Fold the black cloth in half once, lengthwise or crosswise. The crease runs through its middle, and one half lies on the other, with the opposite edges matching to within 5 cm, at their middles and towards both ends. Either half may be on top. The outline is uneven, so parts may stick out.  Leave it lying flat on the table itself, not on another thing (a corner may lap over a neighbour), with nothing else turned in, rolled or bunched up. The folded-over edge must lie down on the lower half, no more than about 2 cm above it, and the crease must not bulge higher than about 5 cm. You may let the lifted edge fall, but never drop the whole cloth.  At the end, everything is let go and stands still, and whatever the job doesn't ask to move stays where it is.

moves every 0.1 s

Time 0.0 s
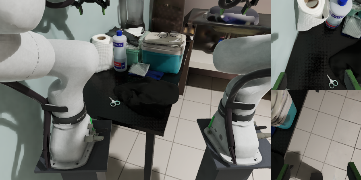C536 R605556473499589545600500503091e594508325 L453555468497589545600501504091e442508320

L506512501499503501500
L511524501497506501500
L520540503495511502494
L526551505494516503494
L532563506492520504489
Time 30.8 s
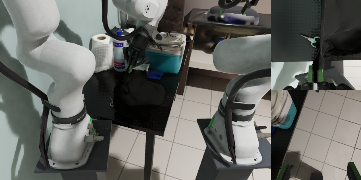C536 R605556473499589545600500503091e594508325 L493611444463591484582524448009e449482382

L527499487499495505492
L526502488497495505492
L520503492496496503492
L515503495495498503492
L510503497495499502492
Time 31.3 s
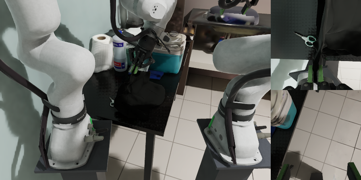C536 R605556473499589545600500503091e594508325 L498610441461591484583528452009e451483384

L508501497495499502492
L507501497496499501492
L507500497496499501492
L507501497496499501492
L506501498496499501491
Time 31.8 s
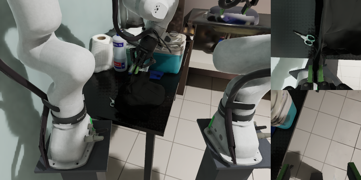C536 R605556473499589545600500503091e594508325 L499610441459590482583528451009e452483386

L504502498
L502501499
hold
hold
L499498499
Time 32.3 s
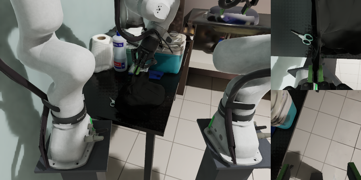C536 R605556473499589545600500503091e594508325 L500611441459589479583527451009e454483389

L499498499
L499498499
L499498499
L498498499
L498498500
L498498500
L504500496502500500492
L509502493503499501492
L517507488504497501491
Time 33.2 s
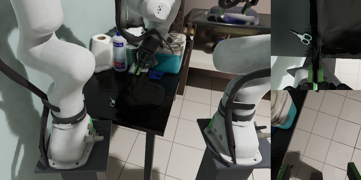C536 R605556473499589545600500503091e594508325 L501611439459589480583528452009e454483388

L524512484505495502492
L529519482506494502492
L534526481506494502492
L535533482506494502492
L535538484507494502492
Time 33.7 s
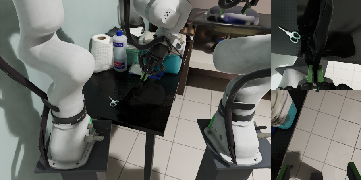C536 R605556473499589545600500503091e594508325 L510615432458589483586533461009e457484390

L533542488507495501492
L530544491508496501492
L527546494508497500492
L525547494508496499491
L522546496508497499492
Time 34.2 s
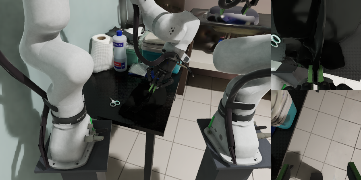C536 R605556473499589545600500503091e594508325 L519628427460591488589535470009e464487398

L518544497508497499492
L514539499507498499492
L512534500506499499492
L508526502505500499492
L506519503504501500492
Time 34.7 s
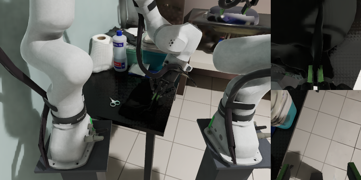C536 R605556473499589545600500503091e594508325 L522637425461592491590536475009e469490403

L505514504503501500492
L504512504503502500492
L504511504503502500491
L504512504503502500492
L504511502
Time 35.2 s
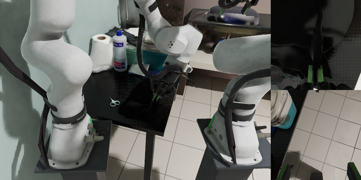C536 R605556473499589545600500503091e594508325 L523639425461592493590536475009e470491404

L503509501
L502505501
L501501501
L500499501
L500497501
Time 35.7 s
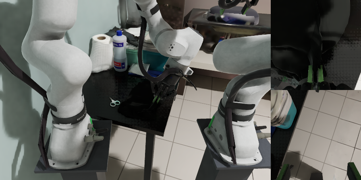C536 R605556473499589545600500503091e594508325 L523641426461592494590537475009e472492405

L499497501
L499498500
L499498500
L499498500
L499498500
L499498500
L499498500
L499498500500500500528
L499498500500500500528
L499498500500500500528
L499498500500500500516
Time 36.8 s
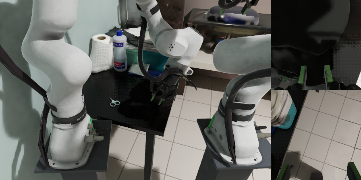C536 R605556473499589545600500503091e594508325 L523641426461592494590536475035e472492405

L499498500
L499498500
L499498500
L499498500
L498498500
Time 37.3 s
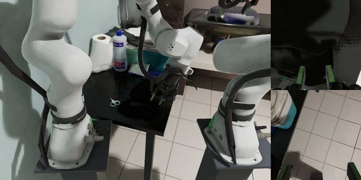C536 R605556473499589545600500503091e594508325 L524641426461592494590536475037e471492405

L498499499
L498499499
L498500499
L501483499500499495507
L504467500501499489507
L503447499502499484514
L498434499503499481507
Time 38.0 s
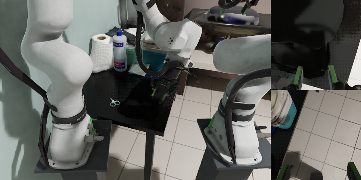C536 R605556473499589545600500503091e594508325 L526632426469595493593529477047e466488398

L491433499504500483511
L487437499504500484500
L489459498503501489500
L492478498501501493500
L496493497499501497500
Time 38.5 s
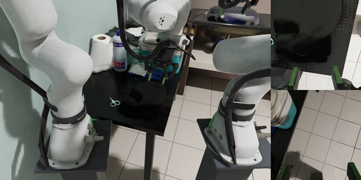C536 R605556473499589545600500503091e594508325 L522614427482598500596517479055e449482375

L501501496497501498500
L505503496496501498500
L506502497496501498500
L506502498497500498500
L505502499
